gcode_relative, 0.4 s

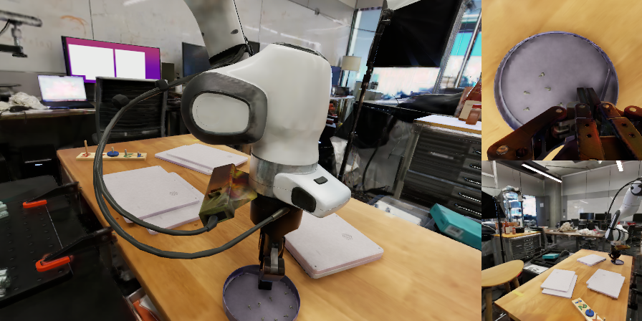R 375 -359 15, 0 0 -100, 73 69 0, 2. Camera 107 -541 333, 67 66 -34, 72 -69 8

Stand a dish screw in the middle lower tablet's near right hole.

G91 G1 X-0.3 Y0.1 Z6.8 A0.0 B0.0 C0.0 S0.1
